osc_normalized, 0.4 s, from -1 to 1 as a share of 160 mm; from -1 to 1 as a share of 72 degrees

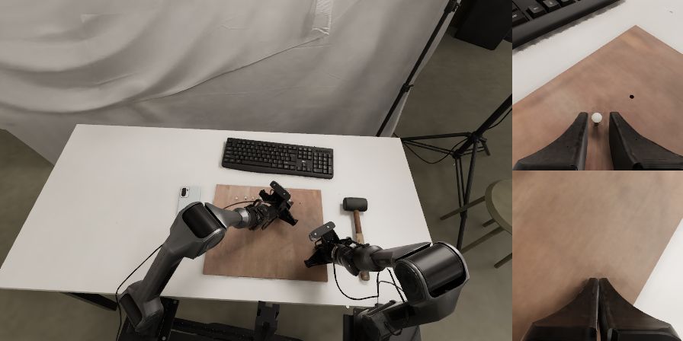R 222 -185 21, 41 24 -88, 51 -86 0, 0. L 386 -87 20, 58 -55 -60, -69 -72 0, 16. Camera -104 15 946, 56 2 -83, 5 -100 1

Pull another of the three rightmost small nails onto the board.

[-0.002, 0.002, 0.002, 0.000, 0.001, 0.004, 1.00, 0.001, 0.002, -0.003, 0.002, 0.001, 0.003, 1.00]
